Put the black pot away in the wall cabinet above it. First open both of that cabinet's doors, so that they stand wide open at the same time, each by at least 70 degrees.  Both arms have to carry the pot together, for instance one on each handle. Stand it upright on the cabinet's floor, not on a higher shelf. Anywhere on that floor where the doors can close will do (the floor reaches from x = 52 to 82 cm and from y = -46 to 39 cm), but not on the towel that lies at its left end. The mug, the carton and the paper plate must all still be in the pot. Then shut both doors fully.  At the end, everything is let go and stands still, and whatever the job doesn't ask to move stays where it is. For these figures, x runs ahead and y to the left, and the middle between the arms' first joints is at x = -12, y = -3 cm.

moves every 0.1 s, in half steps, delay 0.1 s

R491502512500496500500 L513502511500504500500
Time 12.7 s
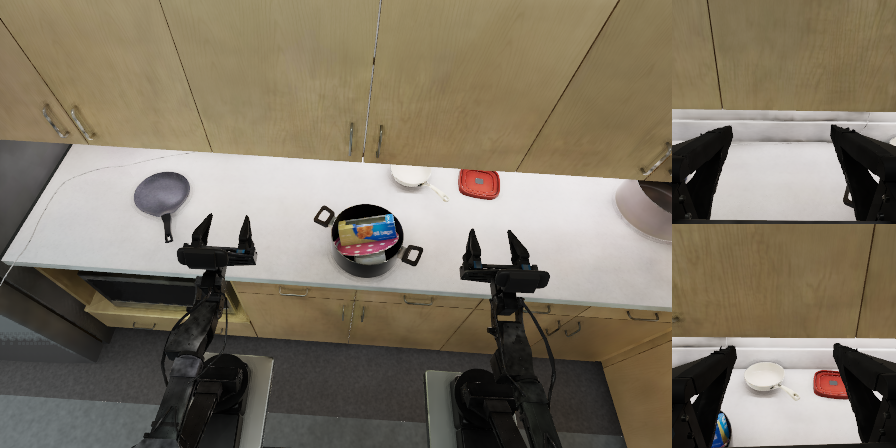C556 R590679363505493600600497495075 L444680370505495600600499495076

R479504525500492500500 L525504525500508500500
R451510560498482500500 L561508555498518502500
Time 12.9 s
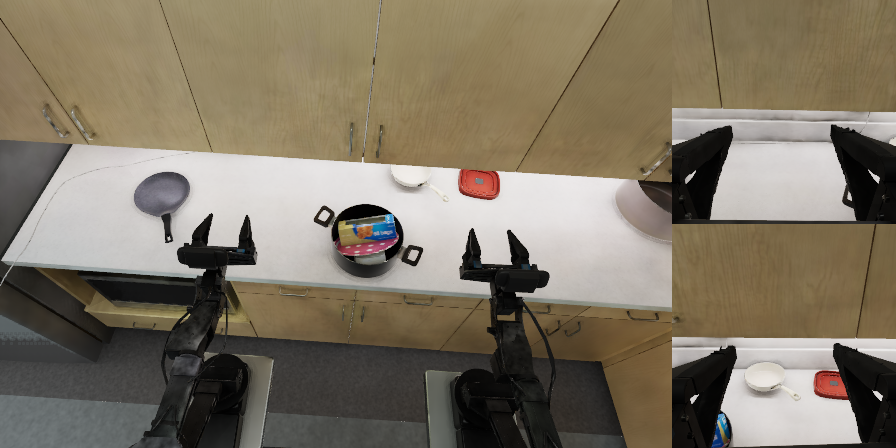C556 R590680364504493600600497496075 L445681371505495600600498495076

R426512587498474500500 L590506580500528502500
R407510612498468502500 L615506601500536502500
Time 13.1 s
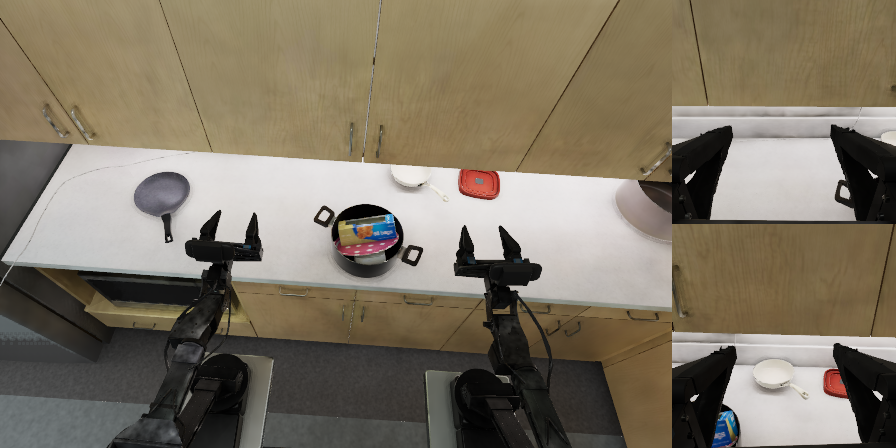C556 R586682369498495600600497502075 L450684376511498599599498489076

R399508625498464502500 L623504611502538502500
R396508629500462500500 L629504616502538502500
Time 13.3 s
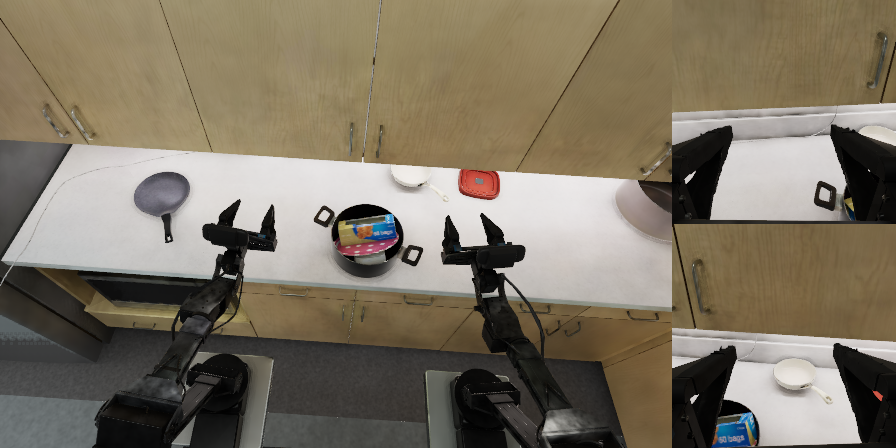C556 R577685379489497599599498511075 L460686386521499598598498479076

R394508629502462500500 L631502616504540502500
R390506629502460500500 L631500614504540502500
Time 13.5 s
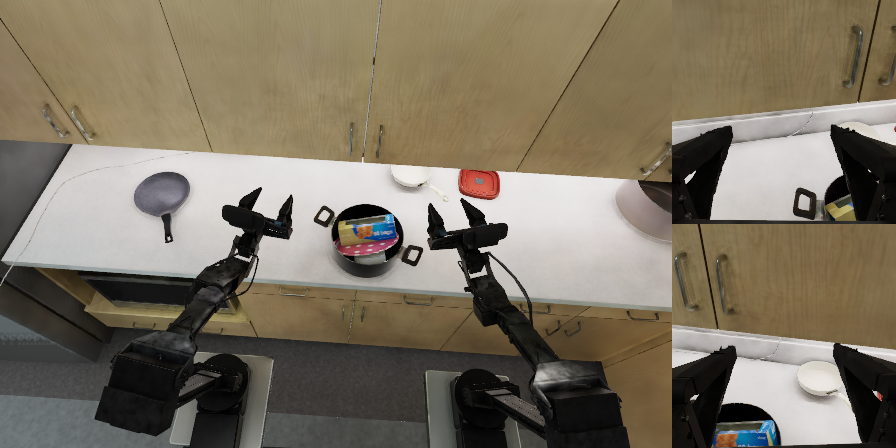C556 R569687390478499597597499522075 L471688396532501595595497468076

R390502627502460500500 L629496612504540502500
R397500619502462500500 L625494605506538502500
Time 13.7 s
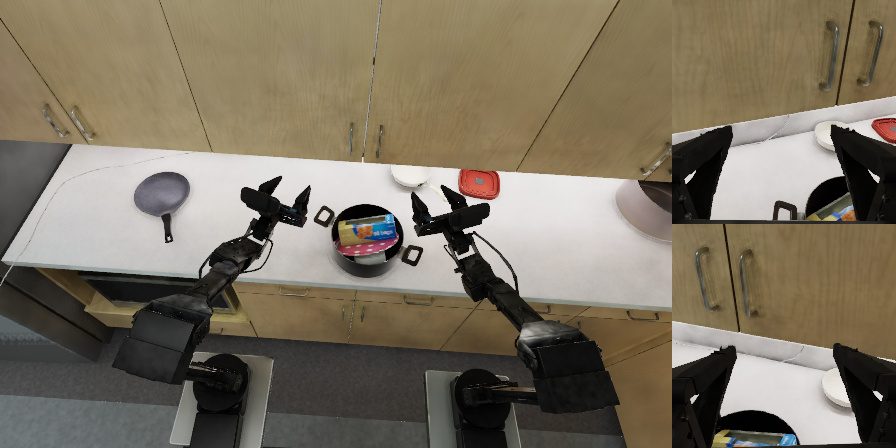C556 R559690402466501594594501534075 L482691407543502590590497457076

R405496608504466500500 L618492597506536502500
R429488579506474500500 L589482570508528502500
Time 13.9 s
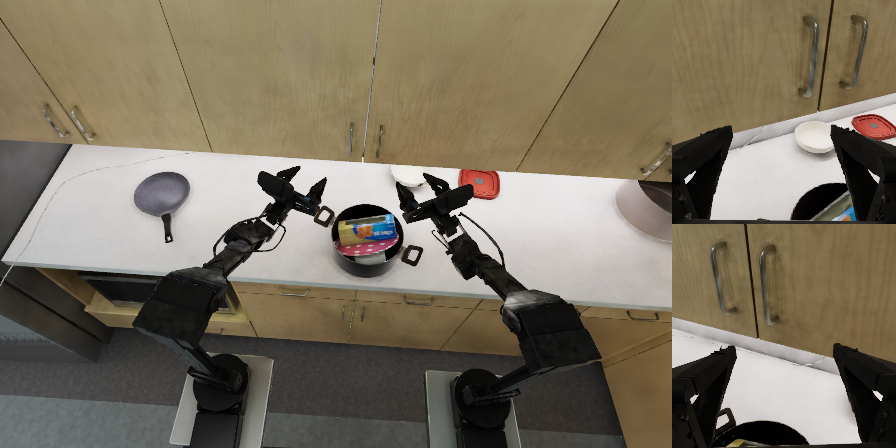C556 R551692413456502590590502544075 L492694417552503585585496448076

R448482552506482500500 L562476547508520502500
R471474525508490500500 L535468520508512502500
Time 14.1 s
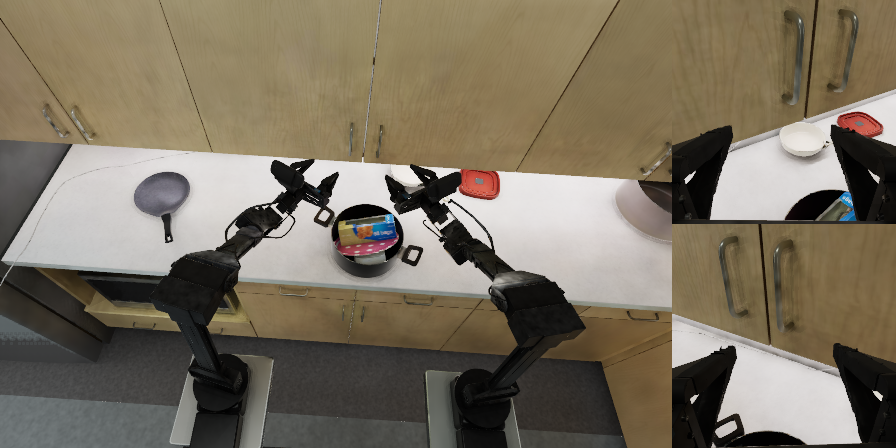C556 R545694419450503587587502550075 L499695423559504581581496441076

R484468509508496502500 L518466507508506500500
R492466500506498502500 L510464500508502500500
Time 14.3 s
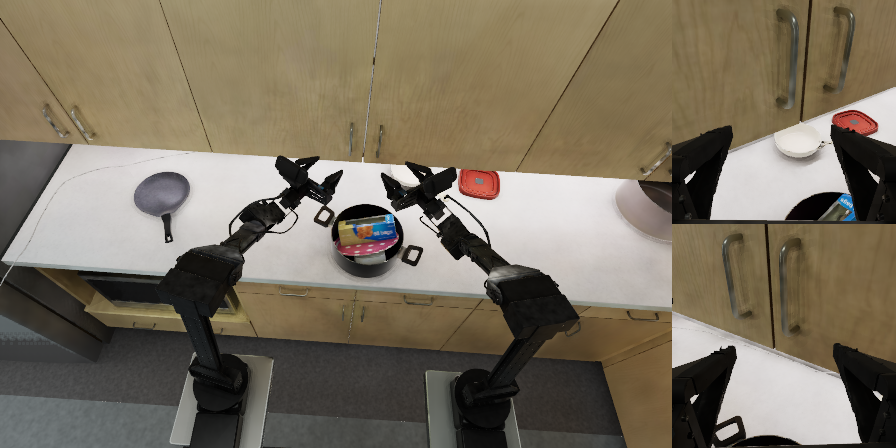C556 R543695421448503585585501552075 L501696425561504579579497439076

R496466500506498502500 L508462498508502498500
R496466500508498502500 L508462496508502498500
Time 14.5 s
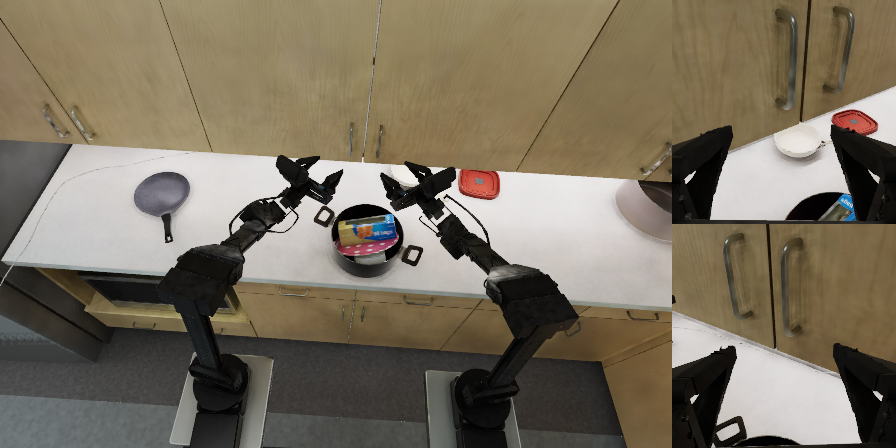C556 R543695421448503585585501552075 L501696425561505579579497439076

R498466500508500502500 L508464496508502498500
R498472500506500502500 L506468496508500498500
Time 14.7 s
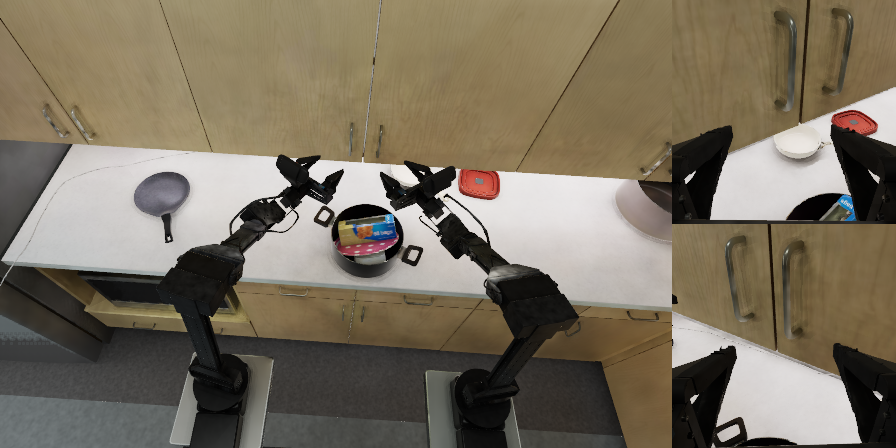C556 R543694422447503585585501553075 L502695425562504579579498439076

R498476498 L504470496506500498500
R498482498 L500476498
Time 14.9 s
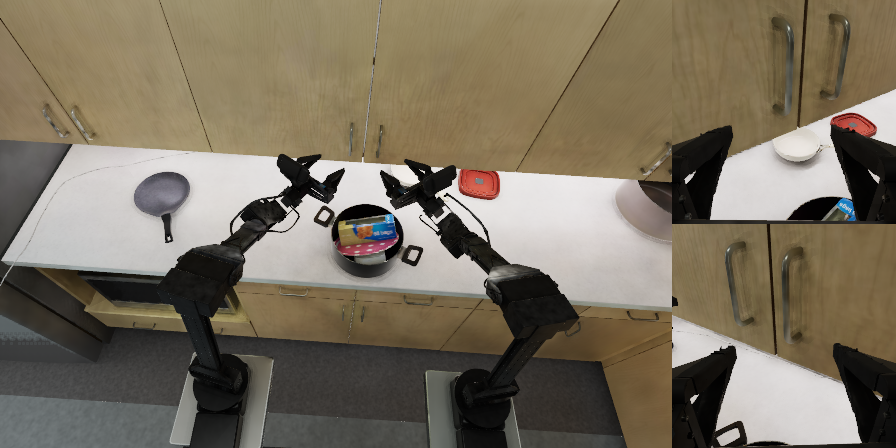C556 R543693422447501585585501553075 L502694425562503579579498438076

R498488498 L500488498
R500494498 L498496500
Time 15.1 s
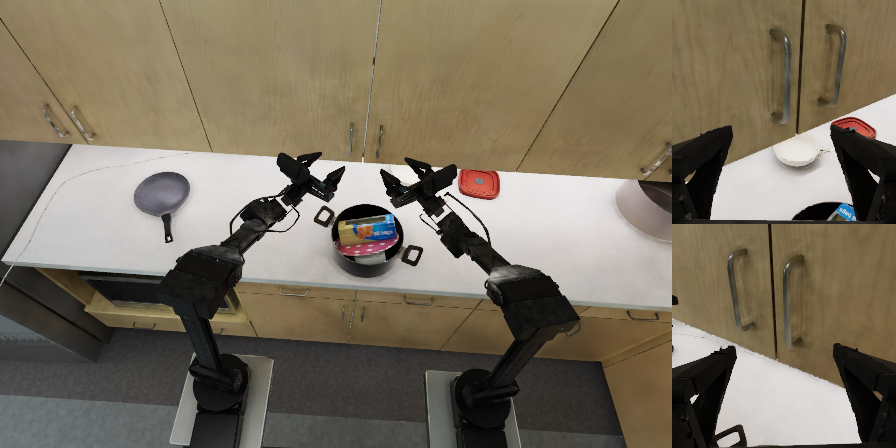C556 R543691422447500585585500553075 L502692425562501579579498438076

R500498500
hold
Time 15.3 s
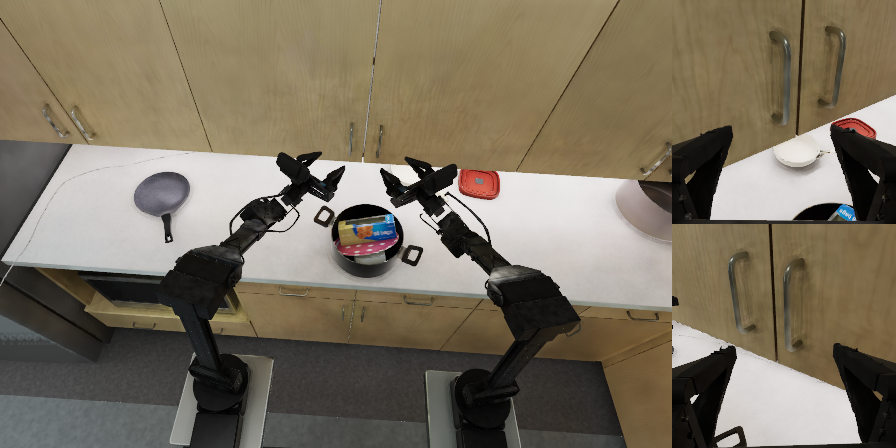C556 R542691422447500585585500553075 L502691425562501579579498438076

hold
hold
R493504512500500500460 L510504510500500500460
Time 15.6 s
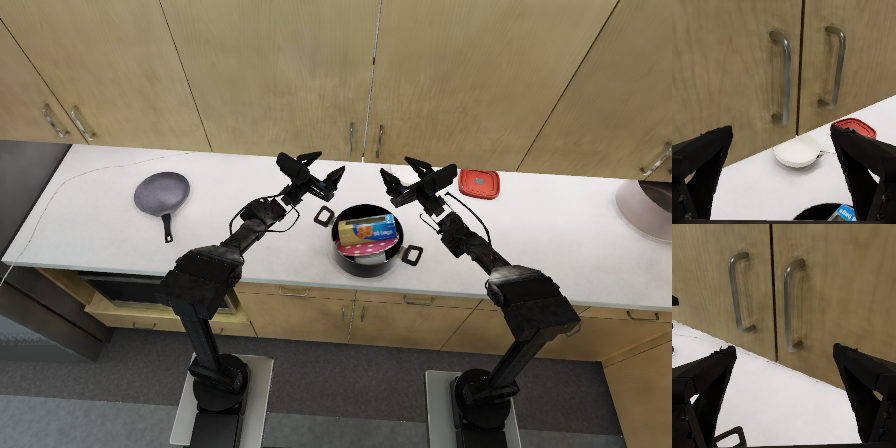C556 R542691422447500585585500553075 L502691425562501579579498438076

R487506525500500500460 L519506521500500500460
R474514547498500500465 L540512540500500500465
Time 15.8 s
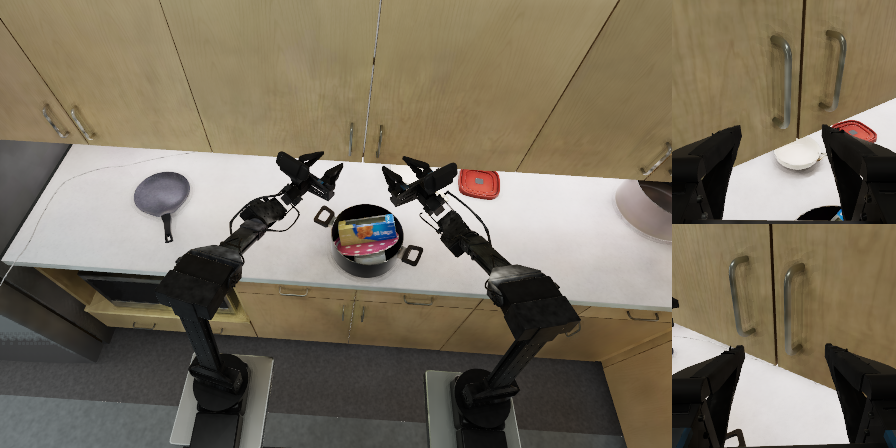C556 R542689423447499585585500553053 L503690426562500579579499438052

R467522564496500500483 L555522556498500502484
R463522568498500500493 L557524558496500502494
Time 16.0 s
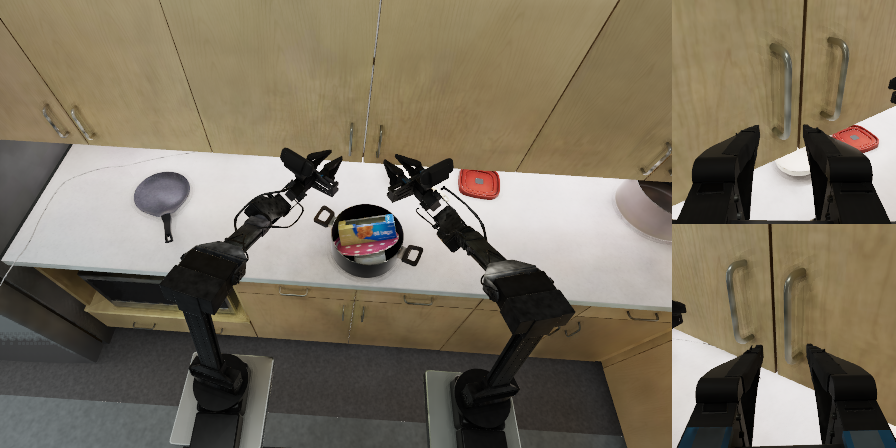C556 R540689427447499585585500553030 L506690429561499579579499439030

R465518564 L551522556
R470514549 L540518546
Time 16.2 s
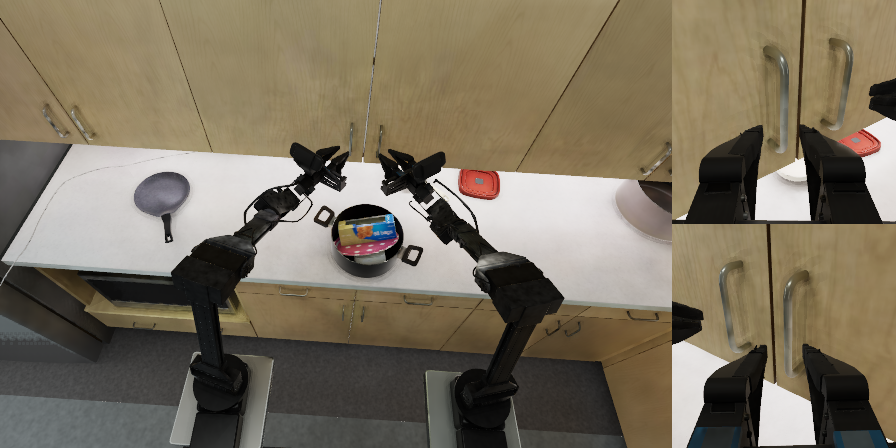C556 R536690432447499585585499553027 L511691434562500579579499438027

R478510541 L532516537
R489510525496500500473 L521514521498500500472
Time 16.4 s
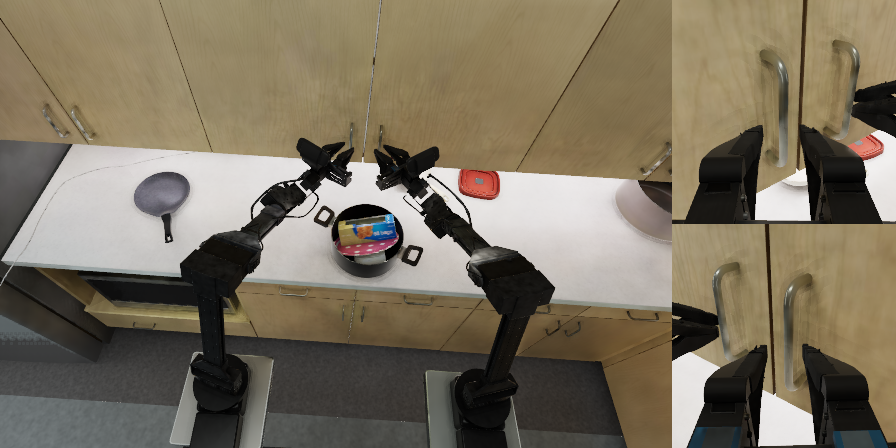C556 R534691436447499585585499553027 L514691438561500579579499439027

R495510512496500500473 L512514509498502500472
R500510506498500500486 L506514504498500500486
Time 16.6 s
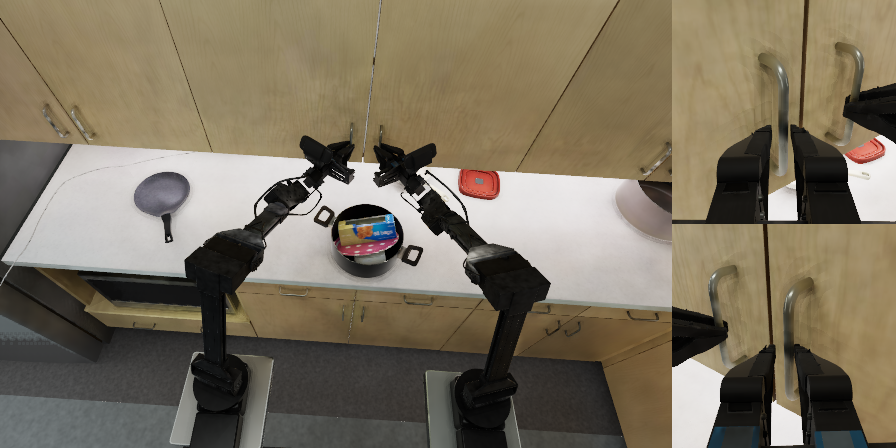C556 R533691438447499585585500553010 L515691439561500579579499439010

R494510502498500500493 L504514506496500500493
R494510502498500500493 L504514506496500500493
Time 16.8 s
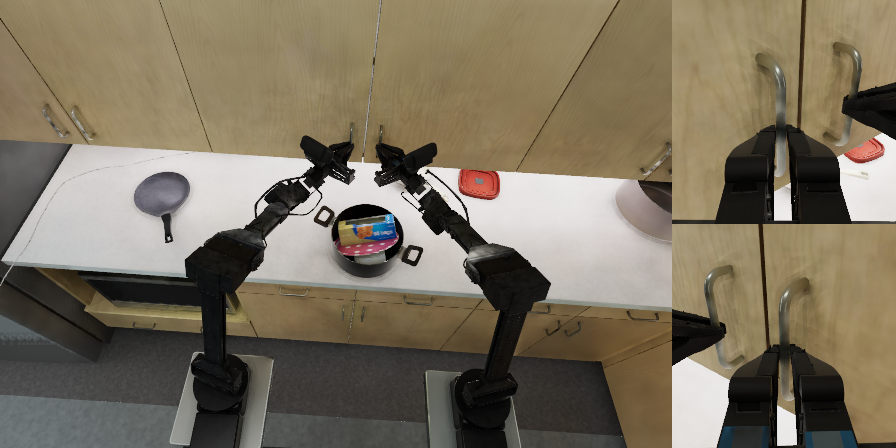C556 R533691439447499585585500553007 L515691439562500579579499438007

R494510502498500500493 L504514506498500500493
R494510490 L502514494
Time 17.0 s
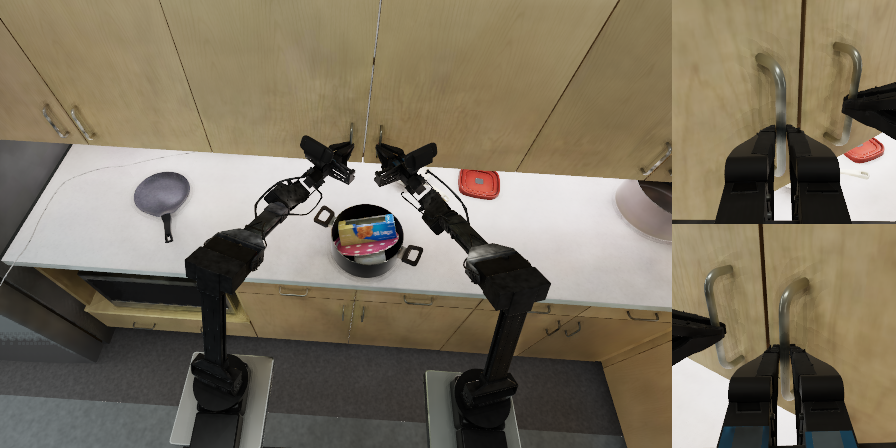C556 R533691439447499585585500553007 L515691439562500579579499438007

R495510476498498500493 L501514480496502500493
R499510440498494500493 L494514446496504500493
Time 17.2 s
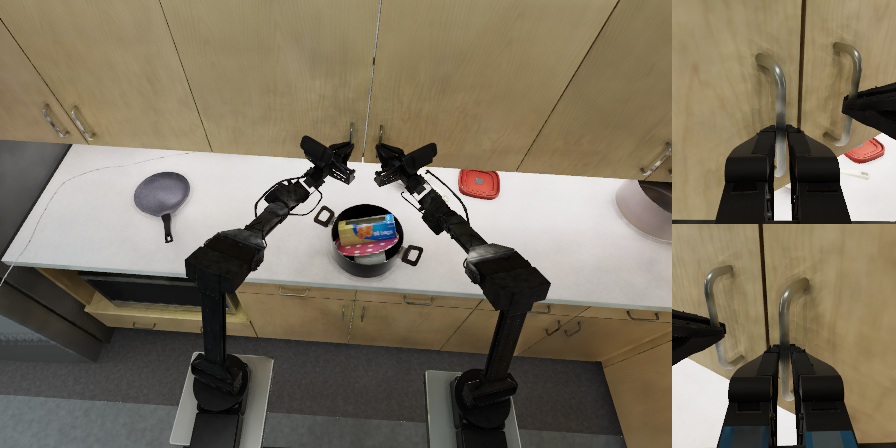C556 R533691438447499585585500553007 L515691439562500579579499438007

R500510406498492500493 L486512413496506502493
R510510371496492500493 L472514377496508502493
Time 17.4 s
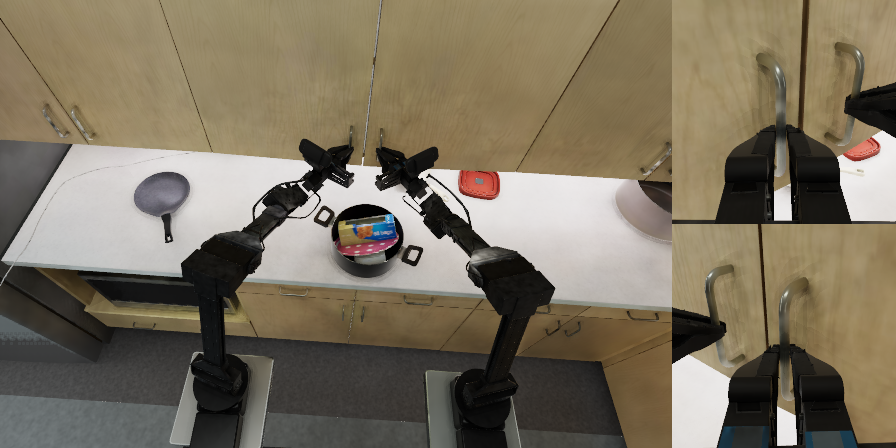C556 R533691433446499584584500554007 L515691435563500578578499437007

R521510349496492498493 L461512356496508502493
R537512340496492498493 L447512346496508502493
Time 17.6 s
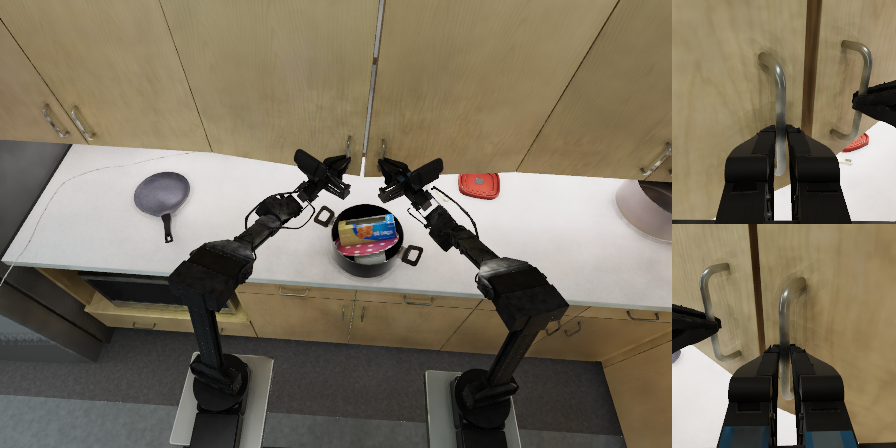C556 R535691422444500583583500556007 L512691424564501577577499436007

R547510338496492498493 L437510347494506502493
R561510341494496498493 L423510351494504502493
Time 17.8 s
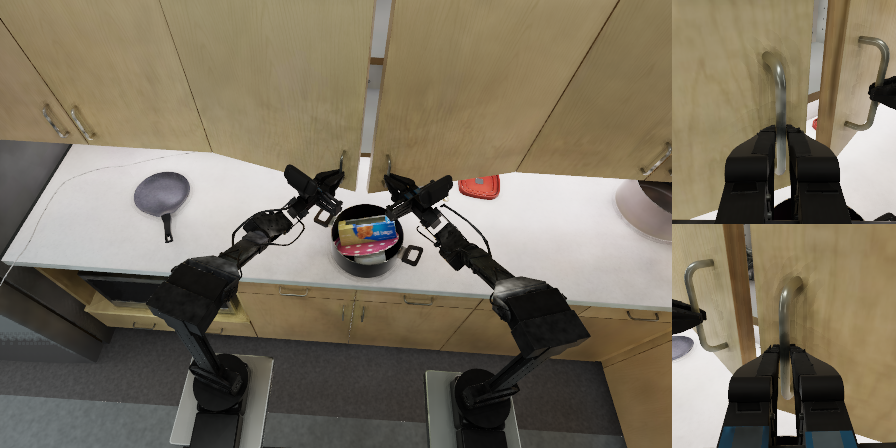C556 R538691408442500582582500558007 L507691411566502575575500434007

R571510347494498498493 L416508358
R584510354494500496493 L404510364494500502493
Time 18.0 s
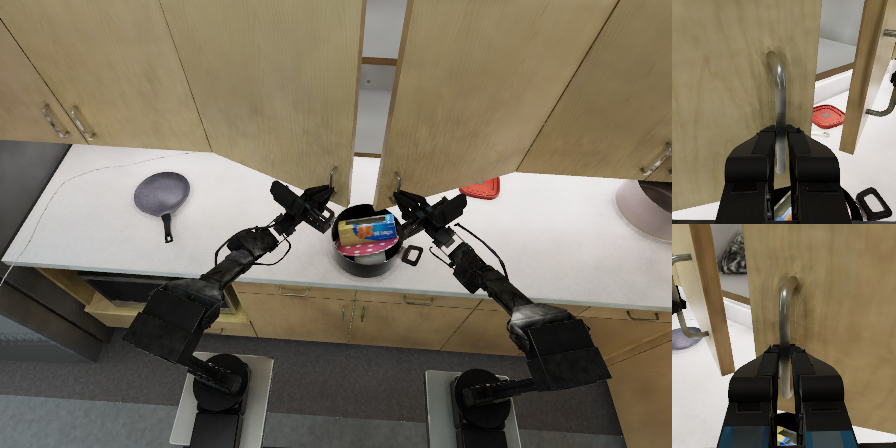C556 R544691394442502581581500559007 L500691398566503575575499434007

R592512360494502496493 L398508370494498502493
R602514369492506494493 L391508383492496504493
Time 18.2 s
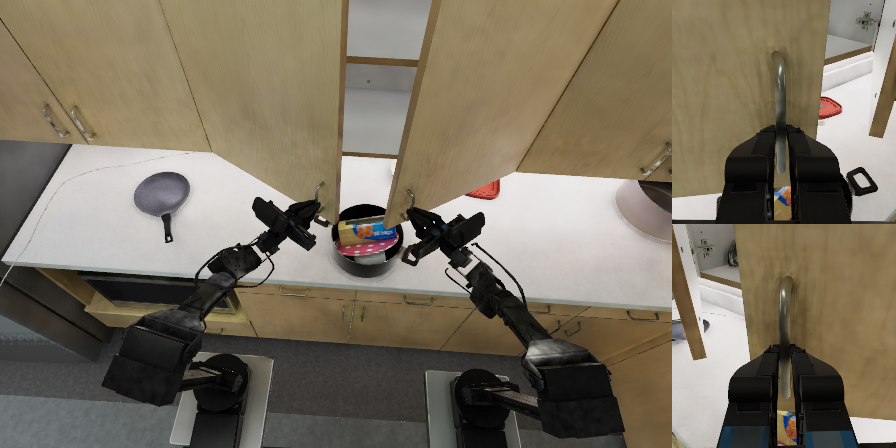C556 R551690382442504581581500558007 L491691386566505575575499434007

R608514375490506492493 L389510395490496506493
R609516393484508491493 L388510409488494511493
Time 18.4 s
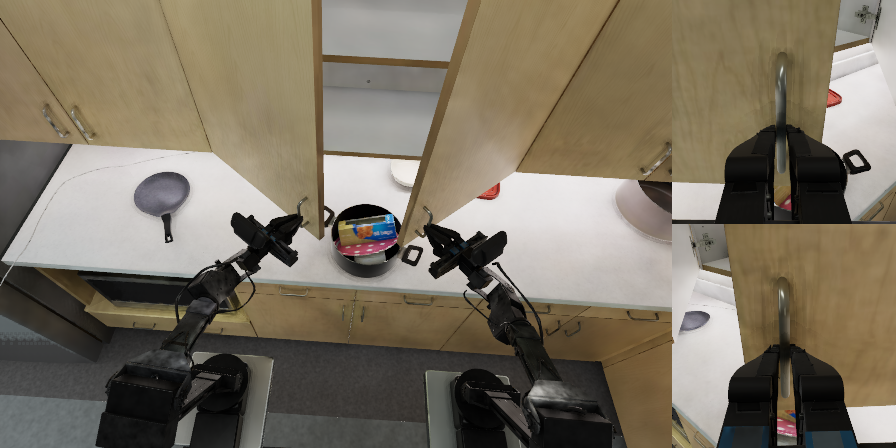C556 R560690370443506582582500557007 L481691376565507576576499435007

R608516405479508487493 L388510421485494513493
R614518417475516487493 L387510431481488515493
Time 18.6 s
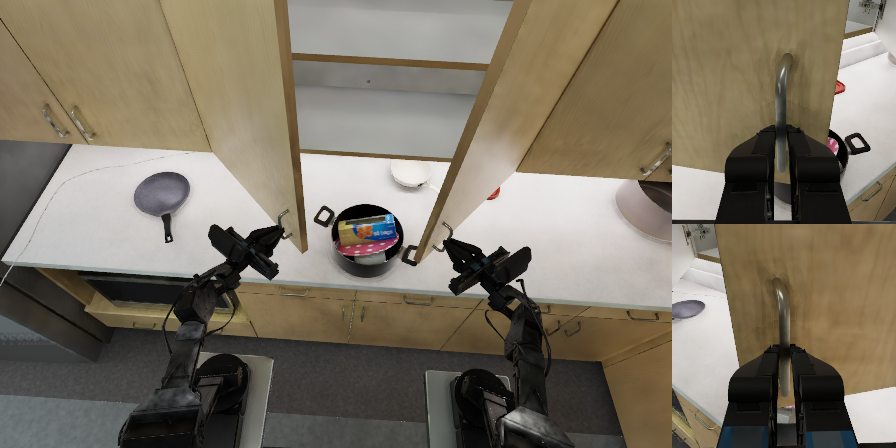C556 R570690361446511583584499555007 L471690368563512577577499437007

R621518423471520487493 L385510439479484513493
R635518430469528489493 L376510448477478513493
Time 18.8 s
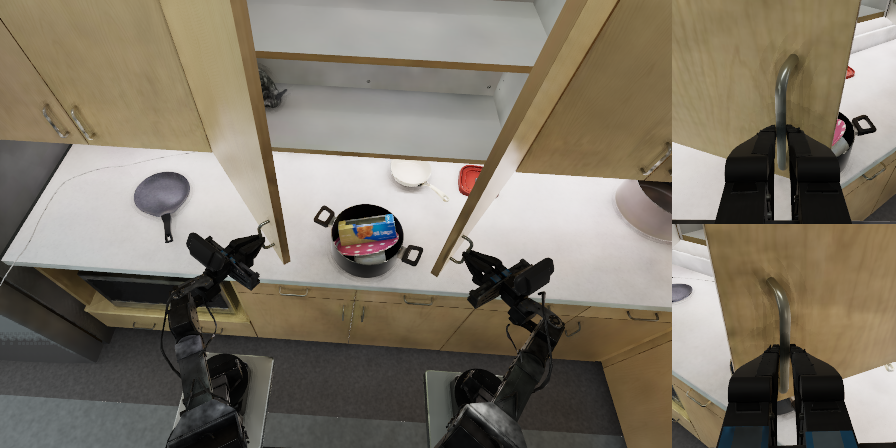C556 R580690354451518585587498550007 L460690362558518579581500441007

R647516433470532491493 L368510452474474511493
R640516448476526497492 L374510462476476507493
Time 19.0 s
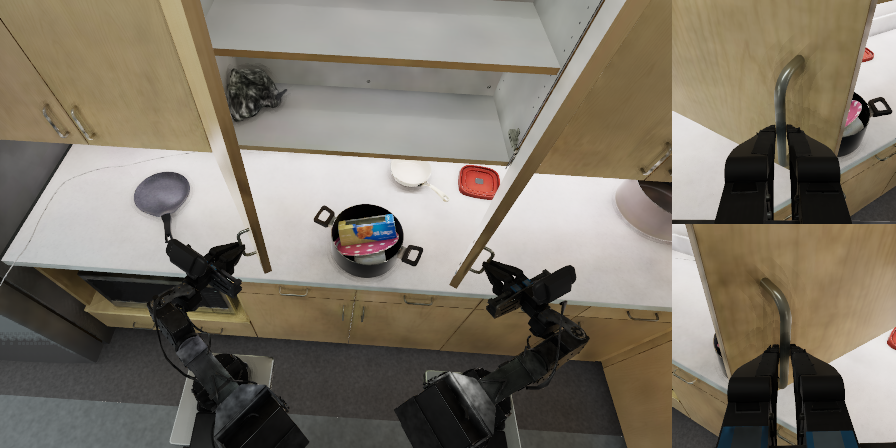C556 R591691348460527587590497543008 L449691357551526582585501447007

R628514460482518501492 L385508471480480503493
R597514474488510505492 L419508484486490499493
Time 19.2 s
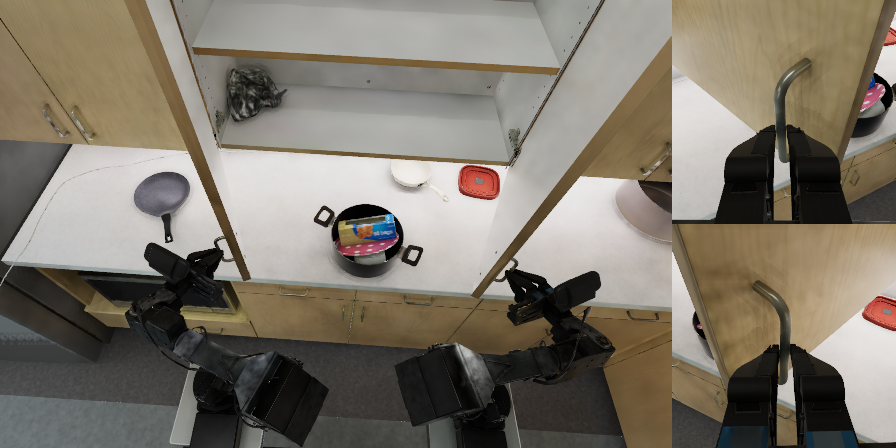C556 R602691343467535588593497537008 L438691353542533585589501455007

R573514485494508506492 L442506491492496496493
R546514494498506506492 L470508495496502496493
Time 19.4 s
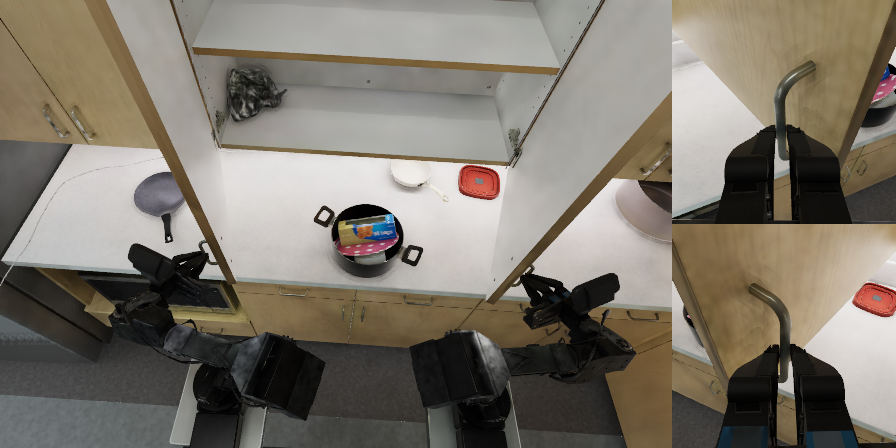C556 R609691341468538587594498535008 L432691352539537585591501458007

R530514499500504506493 L484506499
R520512501500502506493 L490506500
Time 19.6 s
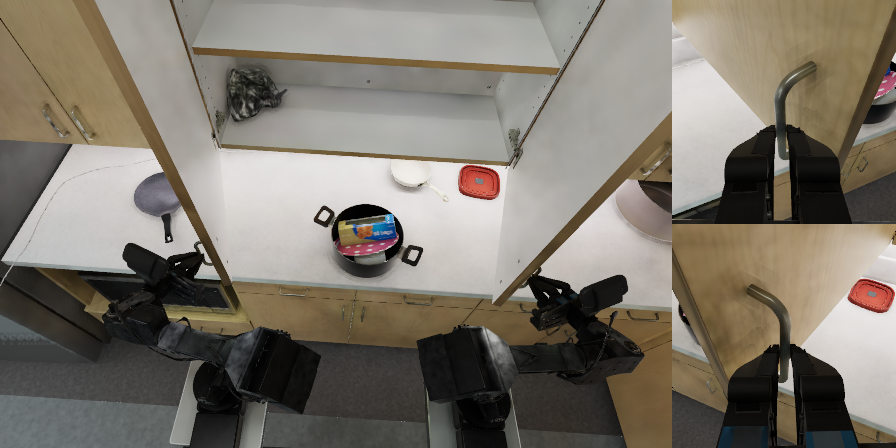C556 R611691340469538587594498534008 L430691351539537584591501458007

R518512501 L490506500
R516512501 L490506500
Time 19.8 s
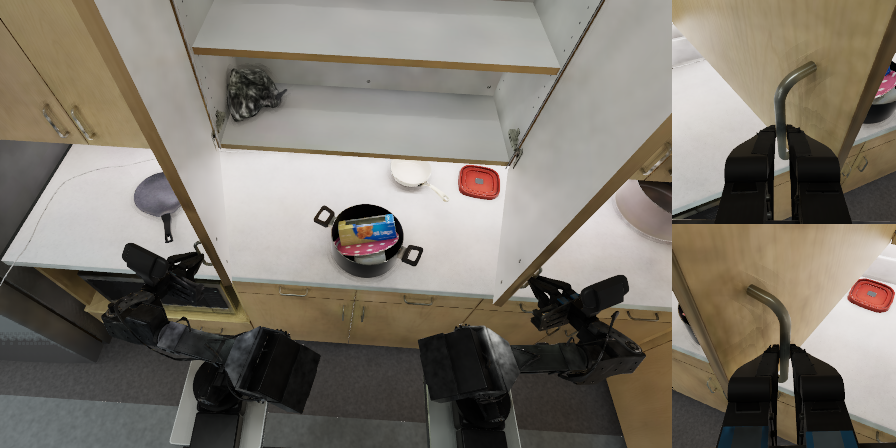C556 R611691340469538587594498534008 L430691351539537584591501458007

R516512501500504506493 L490508500
R516512501500504506493 L492508500
R516512501 L490508500
R516512501 L490508500
R516512501 L490508500
R516512501 L490506500
R516512501 L490506500
R516512501 L490506500
R516512501500502506517 L492506500500500494517
R516512501500502506517 L490506498500500494517
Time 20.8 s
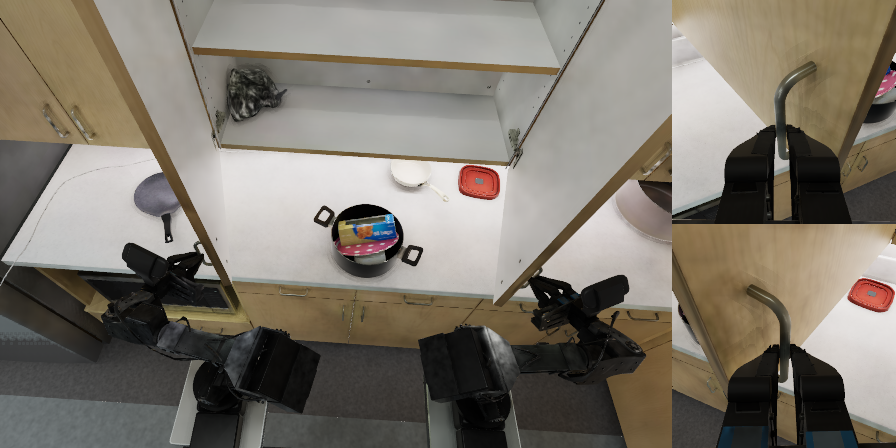C556 R612691340469538587594498534009 L430691351539537584591501458009

R522512489498504508513 L484506491498498494513
R523510475498506508500 L475504483498496494500
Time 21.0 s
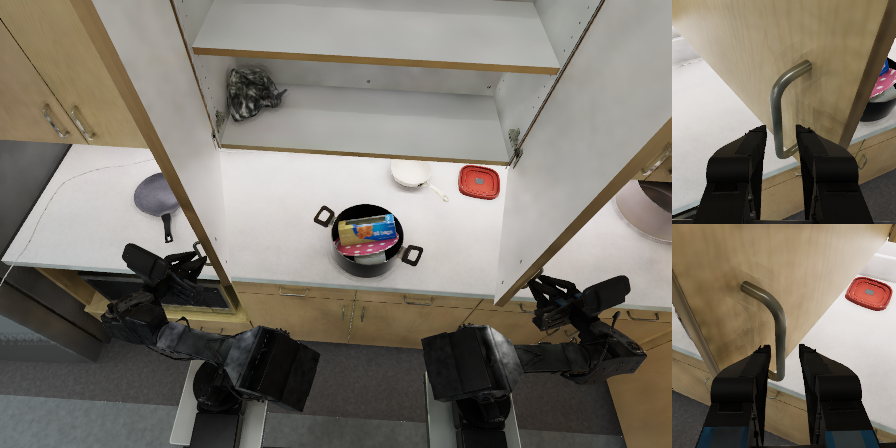C556 R613692340470538587594499534022 L430691351540538584590501457022

R534542456491514518500 L461528468490490490500
R546576448485522529500 L448554456483484487500
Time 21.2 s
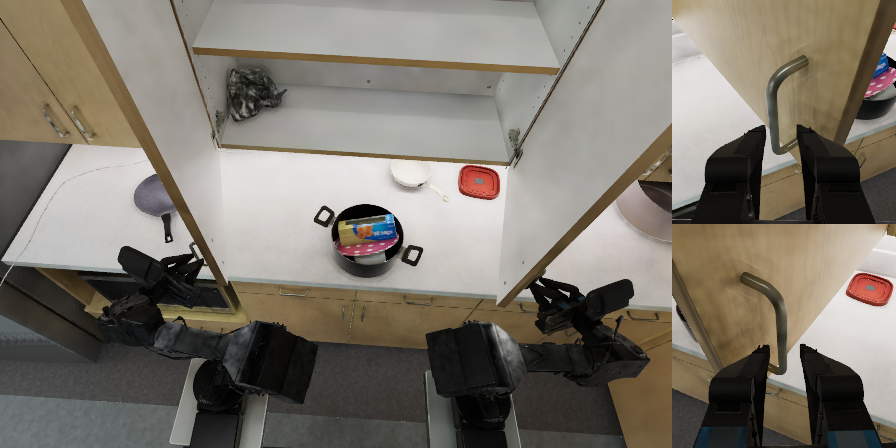C556 R615693338470539587595501532023 L428692349539539584591500458023

R542618454482528547500 L442592457475480477500
R534644464483532559500 L444620460473478471500
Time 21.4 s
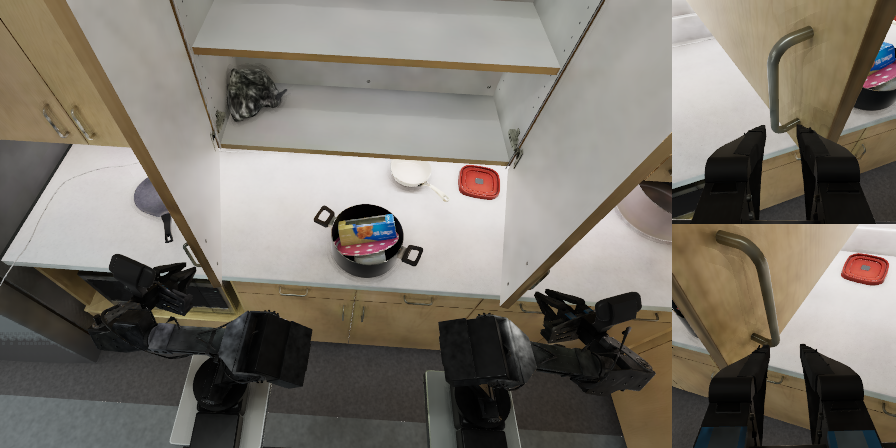C556 R620700334473541587596511524023 L422697345536542583593495463023

R529654487487532571500 L451638470474478459500
R528656505492532578500 L455644478476476453500
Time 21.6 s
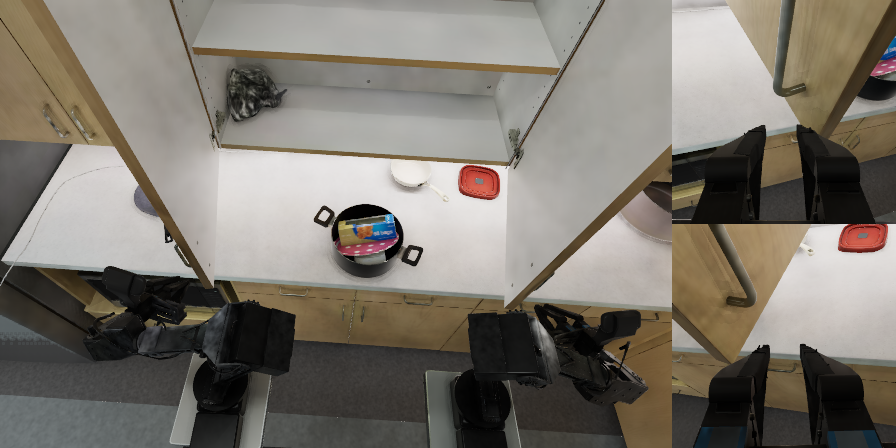C556 R624713331475541588595529514023 L417707342534546582594485469023

R523648529494534582500 L462644496481474441500
R518640545494536584500 L466644510485474435500
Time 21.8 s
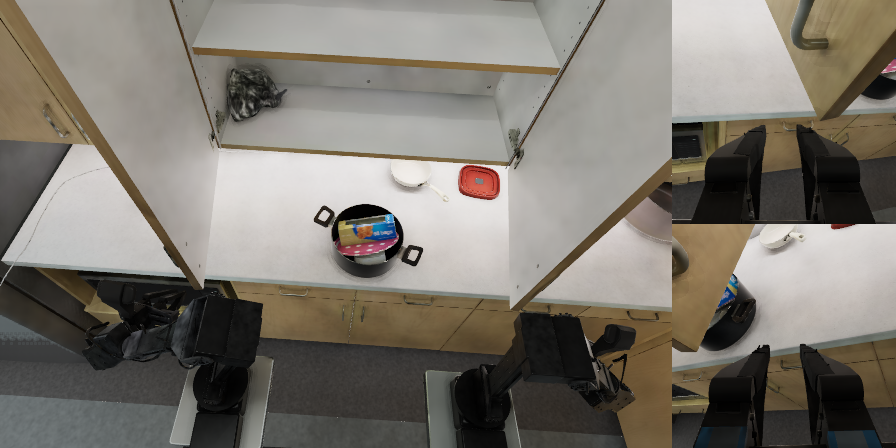C556 R628727332475538589586550503023 L412719340535547581593470478023

R503622562488538583500 L483636533485472427500
R491608570484542581500 L500626552485470425500
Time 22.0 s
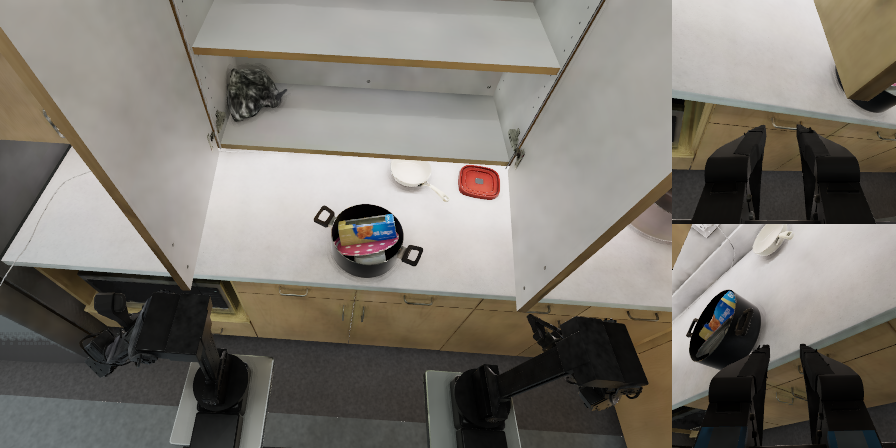C556 R631739336477534591571570492023 L408732341537543582586451487023

R476578579477546575500 L525602573479468425500
R462556582471548573500 L538584582473468427500
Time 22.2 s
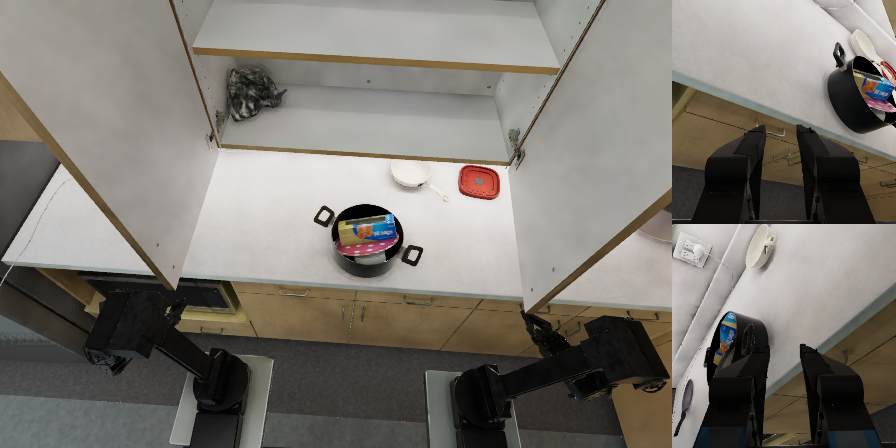C556 R631748342481534592550584479023 L407742346538538584573432498023

R439530577471550563500 L556558584467466431500
R421512570468554553500 L570542581463462434500
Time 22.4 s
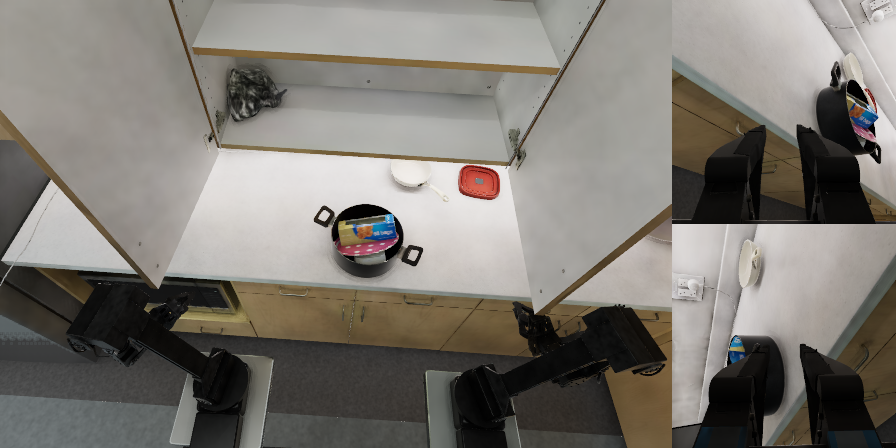C556 R628752350488539591526590465023 L409749354538537585556418511023

R408498550474548539500 L593520566461458440500
R401496534479540529500 L612508551459458444500
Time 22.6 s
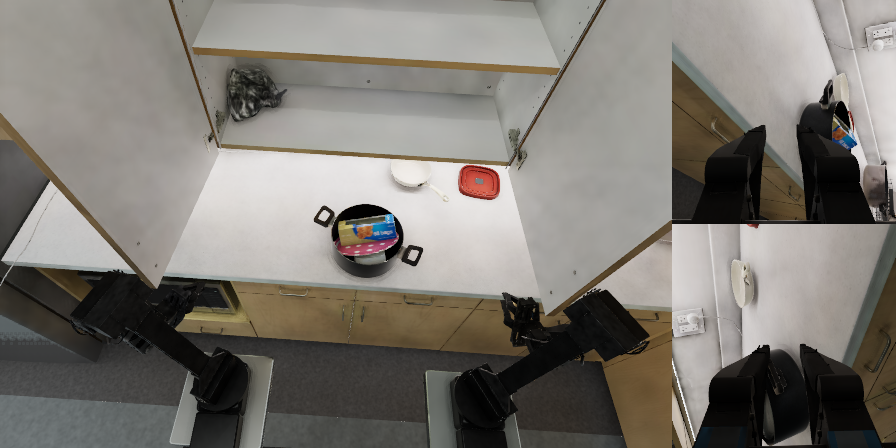C556 R622754357495546589505589454023 L415752362535539585537411526023

R405500526489532521505 L630498538468468457517
R409506528495524514505 L639494530477476469517
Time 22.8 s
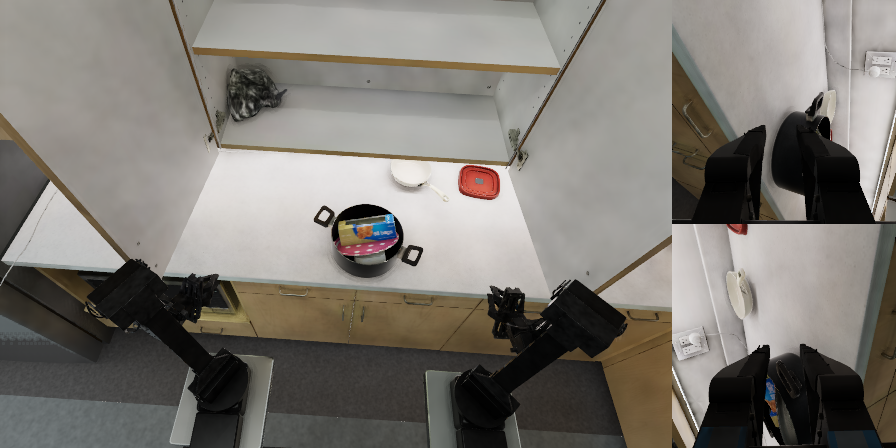C556 R614753361502550586492586450024 L424753367531543584518410540027

R413512532498518508513 L630506548489492478520
R417518534498514502511 L617516569499506486512
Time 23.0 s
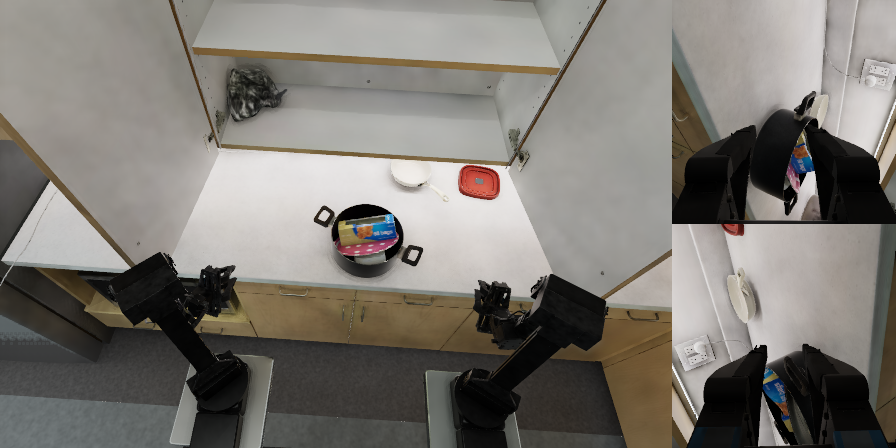C556 R606754365506551586485585450029 L436752372531545584508411545041

R417524534500514496515 L602528586506512492514
R422524536504514494510 L596532596510514498509
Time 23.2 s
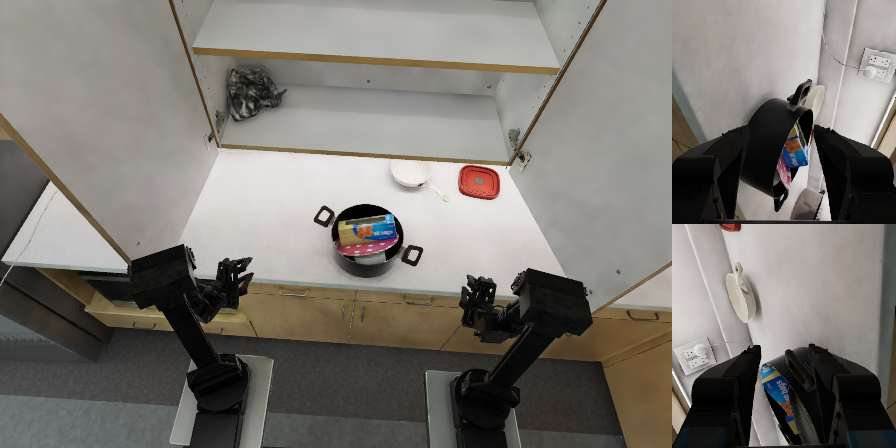C556 R599756368509552585482585450039 L446754379534544583505411545051

R418520540508516490516 L595536600512514501512
R418520538511520487511 L595536600514512501508
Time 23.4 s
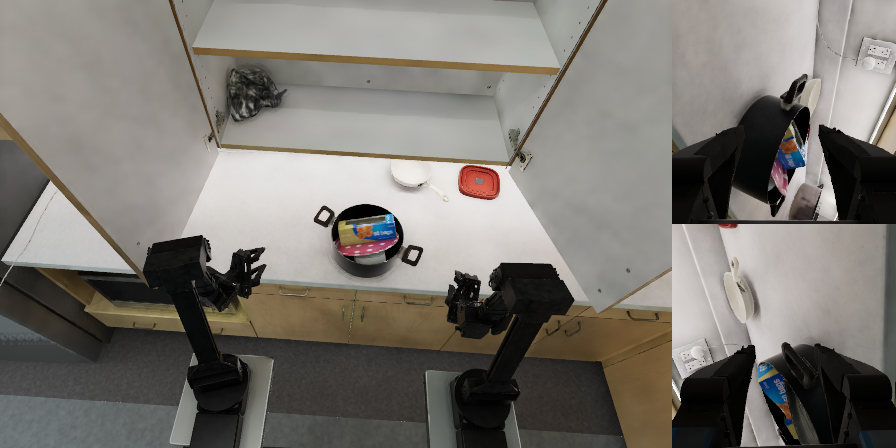C556 R591758372513551585481586452048 L454757388538541583507409541059

R409524530515524485515 L593536602516510501505
R407526524519526483510 L591536602518508501500
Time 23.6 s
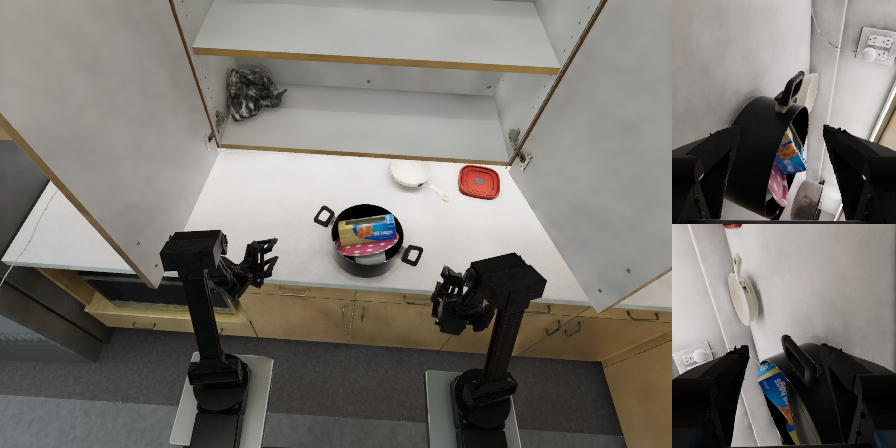C556 R583760376520547586481588456057 L462761398540537584508408537064

R408528510523526479506 L582530592518506501500
R412526504527528477500 L576526581518506501500
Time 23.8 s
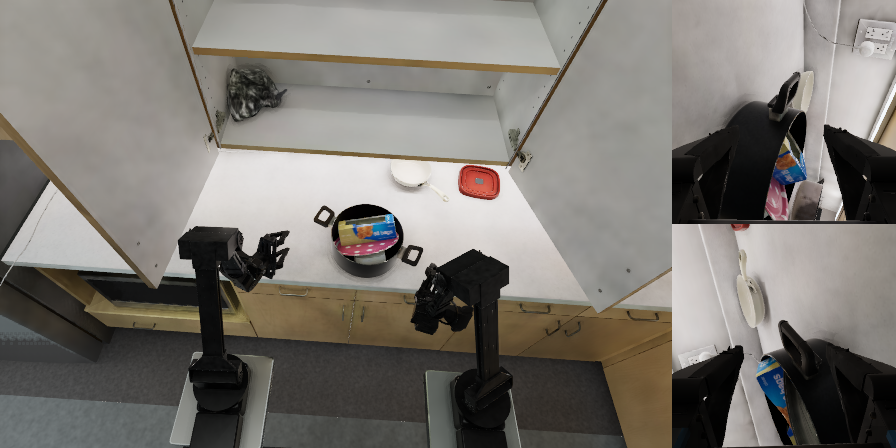C556 R575763378529541586482591463064 L470764407542533585509406532065

R436520495523522481500 L555516558514504501500
R456512492517516485500 L540508538510504502500
